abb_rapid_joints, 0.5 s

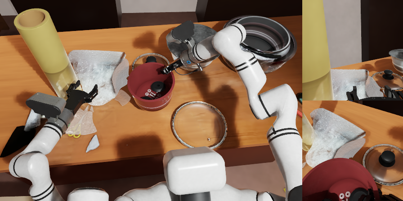R joints 86 93 -84 -50 -121 -87 176, 519 30 159, 36 47 -80, 70 -71 -10, 12. L joints -2 -107 44 122 108 75 -150, 432 317 183, 93 -27 -25, -29 -96 -4, 62. Camera -60 102 816, 55 -2 -83, -4 -100 0
T_ROB_R: MoveAbsJ [86.2,93.2,-84.0,-50.3,-121.2,-86.8,176.3], vmax, fine, tool0;
T_ROB_R: g_MoveTo 11.5;
T_ROB_L: MoveAbsJ [-1.9,-107.4,43.6,122.4,107.8,75.1,-150.4], vmax, fine, tool0;
T_ROB_L: g_MoveTo 62.0;

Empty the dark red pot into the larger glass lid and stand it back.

T_ROB_R: MoveAbsJ [84.9,92.5,-84.2,-54.3,-121.1,-87.2,176.2], vmax, fine, tool0;
T_ROB_R: g_MoveTo 0.0;
